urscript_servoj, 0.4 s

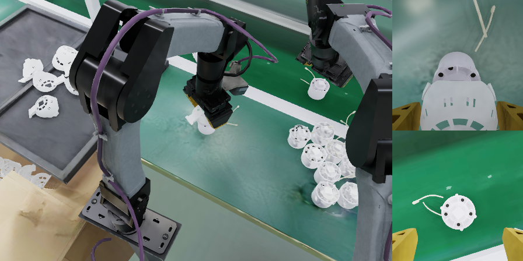R joints 27 136 124 -57 22 44, 512 -39 107, 47 -19 -86, -36 -93 1, 72. L joints -9 100 68 -61 0 21, 291 184 68, -5 1 -100, -50 -86 1, 61. Camera -133 8 698, 49 24 -84, 43 -90 0
servoj([0.4727, 2.3735, 2.1694, -0.9993, 0.3885, 0.7618]) # right
rq_move(58) # right
servoj([-0.1607, 1.7505, 1.1947, -1.0618, -0.0040, 0.3688]) # left
rq_move(87) # left

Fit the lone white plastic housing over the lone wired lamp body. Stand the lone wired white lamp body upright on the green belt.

rq_move(57) # right
servoj([-0.1643, 1.7535, 1.1788, -1.0053, -0.0018, 0.3653]) # left
rq_move(103) # left
